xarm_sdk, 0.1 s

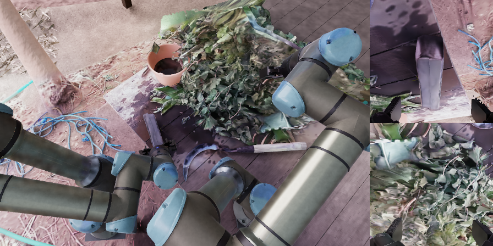R 373 -363 426, 48 0 -88, 0 100 1, 88. L 271 80 140, 65 19 -73, -27 96 0, 87. Camera -106 -32 1031, 47 -2 -88, -6 -100 -1
right.set_servo_cartesian([372.8, -363.3, 425.9, 179.5, 28.7, 179.5])
right.set_gripper_position(850)
left.set_servo_cartesian([271.3, 79.9, 139.5, 179.8, 42.8, -164.4])
left.set_gripper_position(846)

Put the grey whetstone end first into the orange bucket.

left.set_servo_cartesian([269.5, 74.0, 133.0, 179.9, 42.6, -164.0])
